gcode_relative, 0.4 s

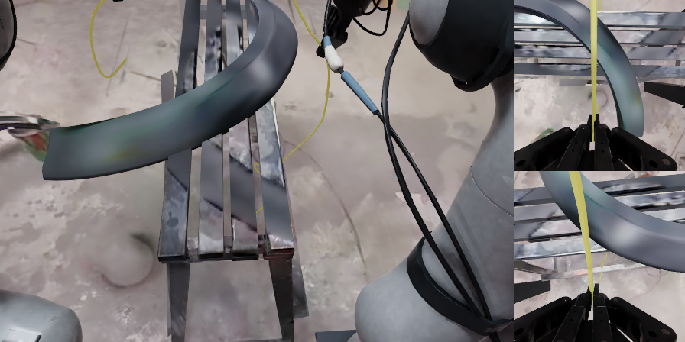R 620 -237 1110, 4 30 -95, 99 -12 0, 6. L 628 201 1242, 0 -4 -100, -100 -2 0, 6. Camera -128 -18 1605, 62 -7 -78, -7 -100 3

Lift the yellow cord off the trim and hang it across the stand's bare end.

T1 G91 G1 X-0.5 Y0.3 Z-0.2 A0.0 B0.0 C0.0 S0.3
T2 G91 G1 X0.0 Y-0.2 Z0.1 A0.0 B0.0 C0.0 S0.4
